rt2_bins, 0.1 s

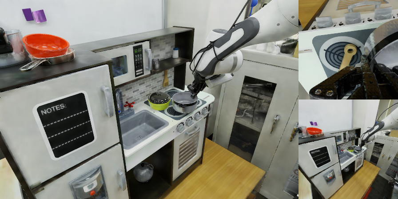R 718 -249 73, 32 -4 -95, 12 99 0, 7. Camera 219 452 518, 68 -55 -48, -65 -76 -4

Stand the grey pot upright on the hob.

0 129 127 128 128 128 128 254
